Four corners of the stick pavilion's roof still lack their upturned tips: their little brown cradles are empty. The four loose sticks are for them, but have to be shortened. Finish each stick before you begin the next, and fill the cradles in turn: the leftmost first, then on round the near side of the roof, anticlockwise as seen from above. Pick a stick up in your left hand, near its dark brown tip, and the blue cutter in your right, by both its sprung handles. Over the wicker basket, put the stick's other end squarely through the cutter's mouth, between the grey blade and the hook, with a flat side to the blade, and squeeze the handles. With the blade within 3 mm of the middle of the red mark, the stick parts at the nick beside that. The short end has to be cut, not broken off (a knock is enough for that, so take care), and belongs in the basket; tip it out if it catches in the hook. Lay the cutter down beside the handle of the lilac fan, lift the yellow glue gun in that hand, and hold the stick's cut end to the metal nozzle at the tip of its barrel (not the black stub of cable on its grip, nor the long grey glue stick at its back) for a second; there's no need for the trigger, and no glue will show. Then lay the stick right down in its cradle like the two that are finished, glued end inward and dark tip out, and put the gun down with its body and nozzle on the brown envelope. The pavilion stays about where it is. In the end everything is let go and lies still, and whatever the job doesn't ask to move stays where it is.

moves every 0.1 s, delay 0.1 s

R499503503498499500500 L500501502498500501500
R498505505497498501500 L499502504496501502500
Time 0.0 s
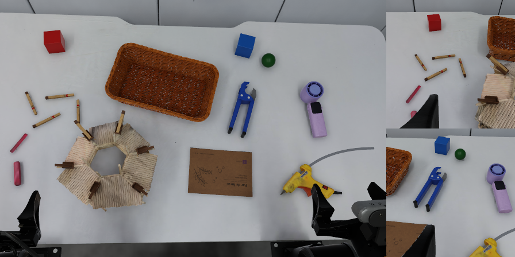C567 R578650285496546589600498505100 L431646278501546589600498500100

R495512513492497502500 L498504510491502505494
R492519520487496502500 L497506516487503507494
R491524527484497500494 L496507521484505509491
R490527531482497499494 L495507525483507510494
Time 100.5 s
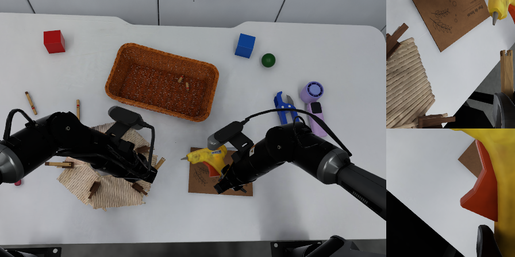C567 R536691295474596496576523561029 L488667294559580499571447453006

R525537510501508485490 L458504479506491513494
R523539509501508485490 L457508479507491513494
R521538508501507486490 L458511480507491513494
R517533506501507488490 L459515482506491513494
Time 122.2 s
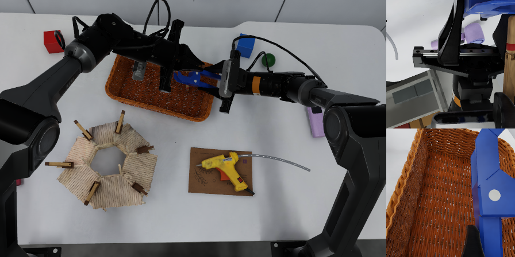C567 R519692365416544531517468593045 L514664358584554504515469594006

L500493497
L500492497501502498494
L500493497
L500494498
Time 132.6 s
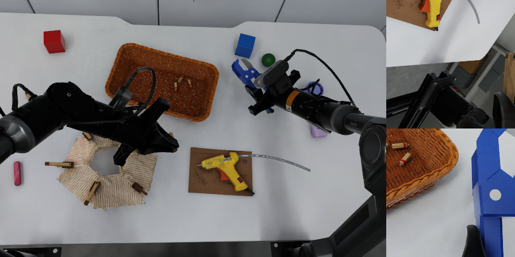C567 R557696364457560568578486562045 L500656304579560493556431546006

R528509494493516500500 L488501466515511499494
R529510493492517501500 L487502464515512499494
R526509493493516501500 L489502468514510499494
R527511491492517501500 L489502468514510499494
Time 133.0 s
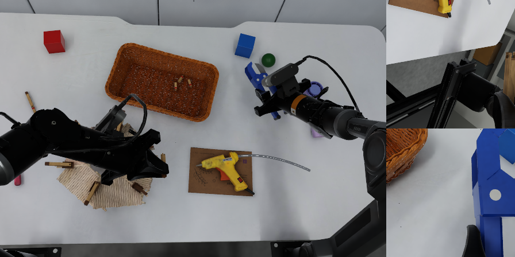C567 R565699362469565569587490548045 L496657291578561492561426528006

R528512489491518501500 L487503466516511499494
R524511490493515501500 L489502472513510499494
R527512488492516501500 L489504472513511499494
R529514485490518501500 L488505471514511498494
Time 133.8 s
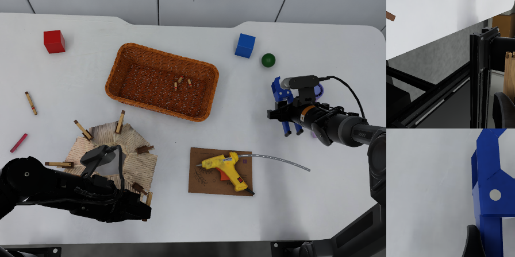C567 R581707352494579561599499512045 L489659274578562491562422495006

R515526489493509501500 L501499502
R511525491495506501500 L501499503
R507523494496503500500 L501498502
R504519496 L501498502
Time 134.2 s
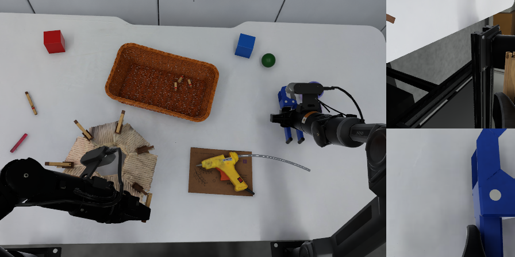C567 R584714349498582557600500503045 L489659274578562491562422493006

R503515499 L501498502
R503513500 L501498502
R503511500500501500500 L501499502
R503511500 L501499502
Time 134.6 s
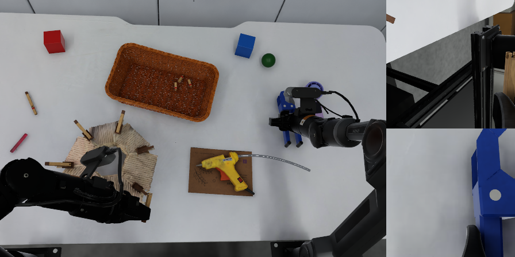C567 R584718348498583556600500503045 L489659274578563491562422493006

R503512500 L501498501
R502510501
R502507501
R502504501
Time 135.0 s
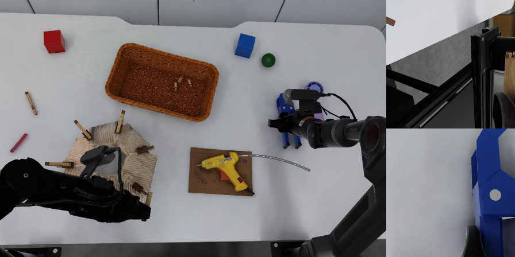C567 R585720348499583556600500502045 L489659275578562492562422493006

R502503501
R502504501
R501503501
R501502500
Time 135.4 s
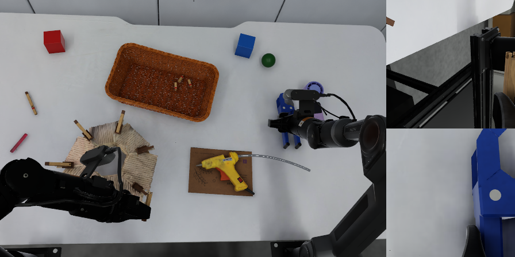C567 R585720349499583556600500502045 L489659275578562492562422493006

hold
hold
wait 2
R500501500500500500519
R500501500500500500519
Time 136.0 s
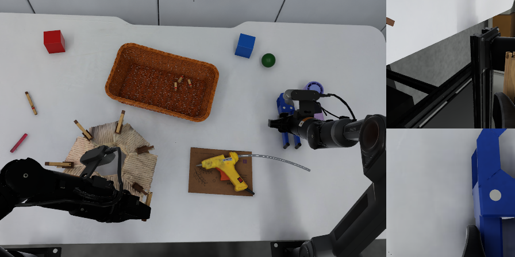C567 R585721349499583556600500502055 L489659275578562492562422493006

R500500500500500500509
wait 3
R500493499
R500487498
R497475495499499500500
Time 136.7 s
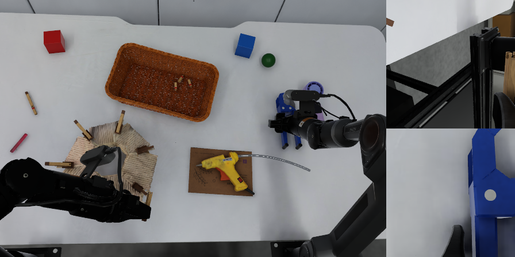C567 R585719349499582557600500502064 L489659275578562492562422493006

R493467489497498499500
R484467481492496496500
R475470476489493493500
R467479472486491492495
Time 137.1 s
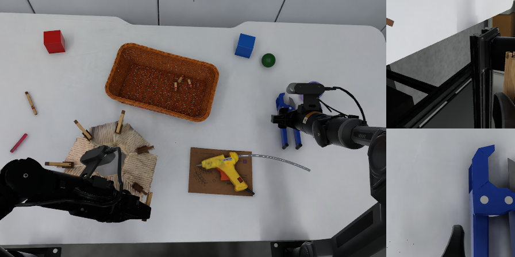C567 R583709347499583555600498504064 L489659275578562492562422493006

R464487471486490491495
R469491475487492492500
R470491477488492493500
R469490476488491494500
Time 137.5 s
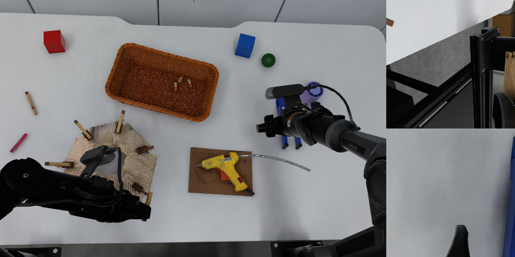C567 R571705336502591541598490518059 L489659275578562492562422493006

R468490476488491495500
R467490474487491496495
R467489472487490497495
R469490472487490498500
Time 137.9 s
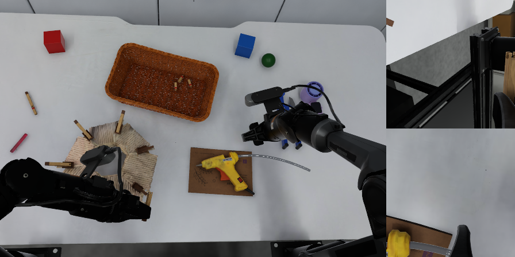C567 R561702328502596529594488531055 L489659275578562492562422493006

R469489471487490499500
R470489471487490500500
R472489472487491500500
R480491479491493500500
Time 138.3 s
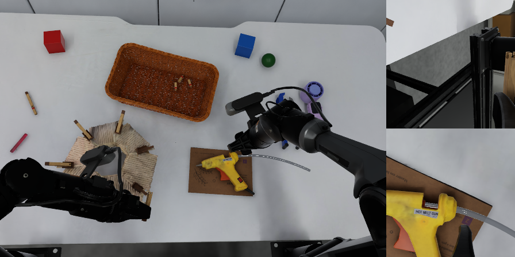C567 R551699319500599516590493543055 L489659275578562492562422493006

R484492481492494500500
R486493483493495500500
R487493485493495500500
R488493485494496500500
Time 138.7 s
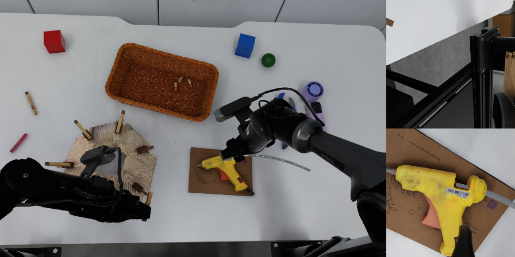C567 R547697315499600509587496548055 L489659275578562492562422493006

R490494487494496500500
R492495489495497499500
R493495490495497499495
R493496489495497499495
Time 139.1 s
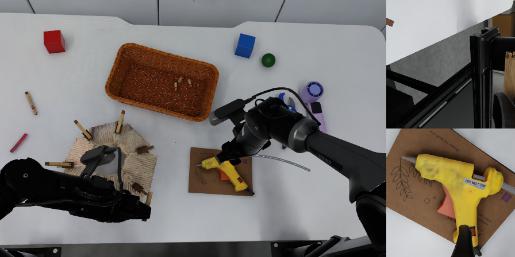C567 R544696312499600505586498552052 L489659275578562492562422493006

R493497489495497500500
R494498490496498500500
R496499492497498499500
R498499494497499499500
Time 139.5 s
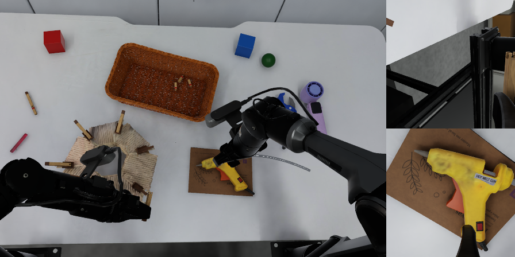C567 R543695310498600503585500553050 L489659275578562492562422493006

R499499495
R500499495
R500499495
R500499496
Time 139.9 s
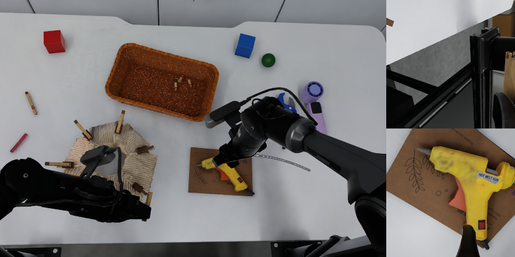C567 R542695310499600501584500553050 L489659275578562492562422493006

R500500497
hold
hold
hold
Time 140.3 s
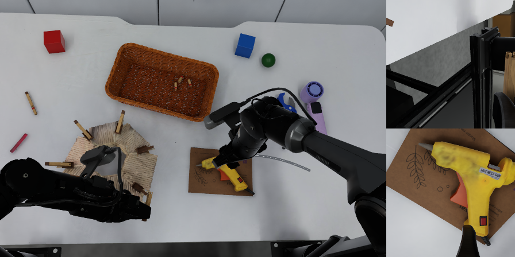C567 R542695309499600500584500554050 L489659275578562492562422493006

R502506496
R504512491
R508523484
R510531479
R509531481
R507531485
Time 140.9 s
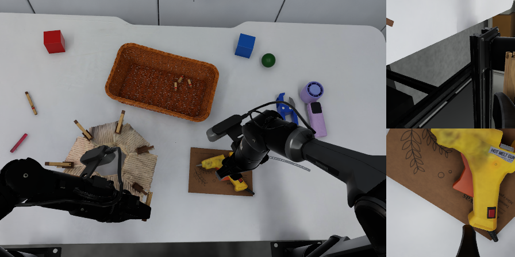C567 R545702303500600498584501554050 L489659275578562492562422493006

R506529490
R505527493
R504519496
R502516500
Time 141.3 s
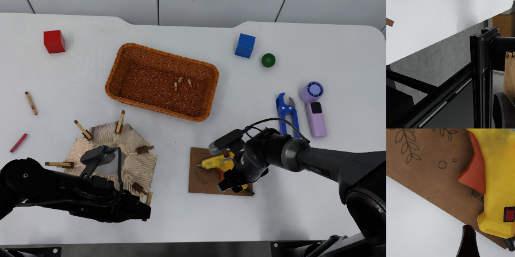C567 R547711298500600498584501554050 L489659275578562492562422493006

R501514502
R501514502
R501513502
R502512501
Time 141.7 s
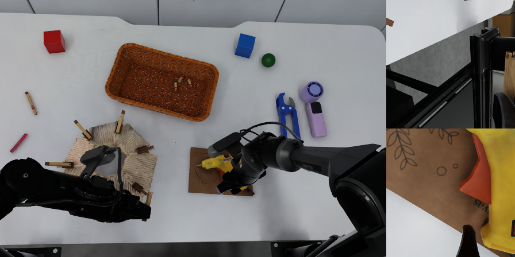C567 R547715299499600499584501554050 L489659275578562492562422493006

R502509501
R502508501
R502509502
R502508502
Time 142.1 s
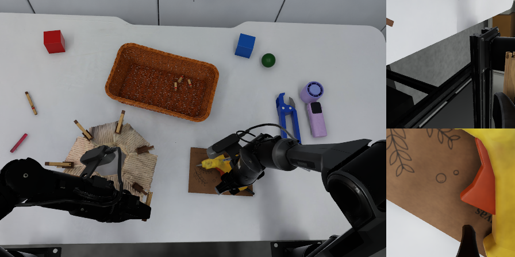C567 R547718299500600499584501554050 L489659275578562492562422493006

R502506501
R502503501
R502502501
R503502501
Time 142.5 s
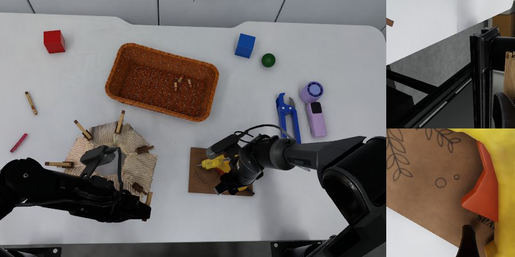C567 R547719299500600499584501554050 L489659275578562492562422493006

R503502501
R502502500
hold
hold
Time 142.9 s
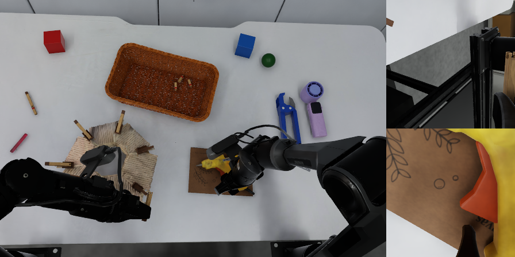C567 R547719299499600500584501554050 L489659275578562492562422493006

hold
hold
hold
R500500500500499500460
R500500500500499500460
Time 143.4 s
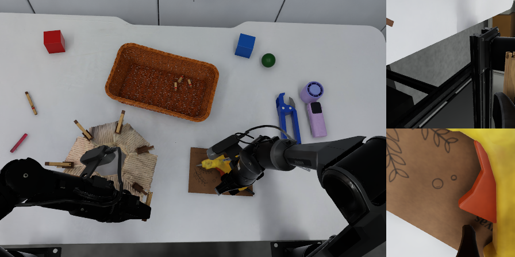C567 R547719299499600500584501554042 L489659275578562492562422493006

R500500500500499500466
R500500500500500500472
R500500500500500500472
R500500500500500500472
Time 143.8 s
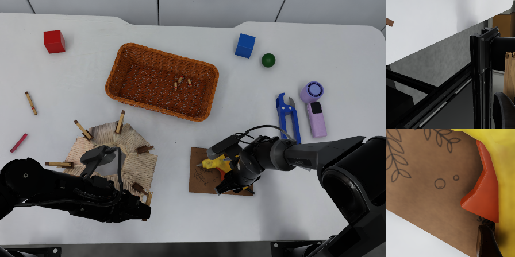C567 R547719299499600500584501554029 L489659275578562492562422493006

R500494500
R500489500
R496476499501498502490
R492464498502496504490
R483455496503493507490
R476452493504490510490
